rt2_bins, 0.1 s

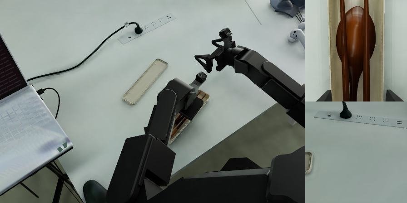R 451 -236 94, 94 -2 -33, -2 -100 2, 99. L 360 -16 46, 0 -35 -94, -100 -4 1, 46. Camera 118 431 814, 37 -42 -83, -74 -67 1

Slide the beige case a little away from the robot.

0 128 128 128 128 128 128 2 128 128 128 128 128 128 61
